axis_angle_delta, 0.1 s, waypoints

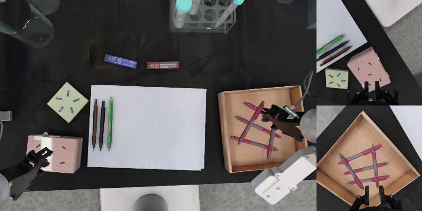R 426 -293 98, 1 0 -100, 68 73 1, 20. L 371 210 133, 0 0 -100, -80 60 0, 13. Camera 463 -31 594, 4 -2 -100, -7 -100 2

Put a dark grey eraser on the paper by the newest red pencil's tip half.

right position: -1.7 2.1 -2.7; rotation: -0.06 0.09 0.99 4.7; gripper: 2.1
left position: 0.0 3.5 -2.1; rotation: 0.04 0.02 1.00 11.7; gripper: 1.3
